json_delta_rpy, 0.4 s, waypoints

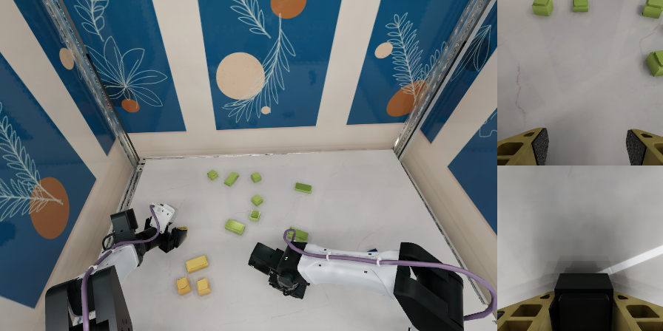R 198 -20 19, 19 -6 -98, -43 -90 -3, 31. L 366 315 81, 68 -47 -56, -57 -82 1, 55. Camera -56 76 814, 68 0 -74, -2 -100 -3

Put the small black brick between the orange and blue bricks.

{"right": {"position": {"x": -0.1, "y": -6.6, "z": -1.1}, "rotation": {"roll": -1.5, "pitch": 0.0, "yaw": -0.2}, "grip": 0.00}, "left": {"grip": 0.60}}
